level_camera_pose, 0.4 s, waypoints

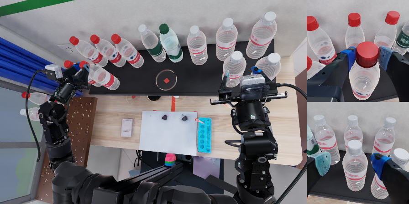R 76 483 187, -3 24 97, 100 0 3, 55. L -438 482 282, 29 29 91, 95 -1 -30, 31. Camera 897, -32 92 23, 95 33 0
R519621297497524597600500503055 L390621321529529591595499470031

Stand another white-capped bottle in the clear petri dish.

R519628306502525597600499498056 L379619311521528594598499478000
